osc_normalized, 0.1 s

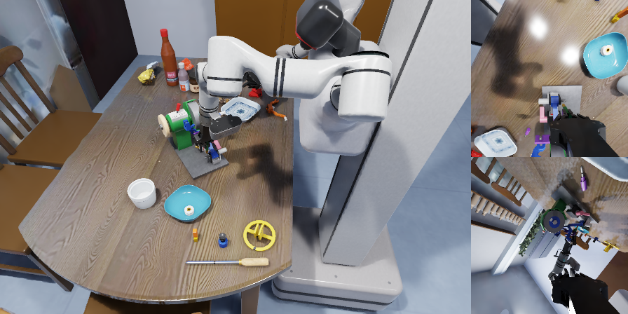R 272 -220 231, 46 88 11, -70 44 -56, 11. L 376 -6 108, 16 -19 -97, 78 62 1, 9. Camera 158 725 807, 11 -70 -71, -99 -15 -1

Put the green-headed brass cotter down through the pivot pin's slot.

[0.000, 0.000, 0.000, 0.000, 0.000, 0.000, 0.69, -0.005, -0.004, 0.006, 0.000, 0.000, 0.000, 1.00]
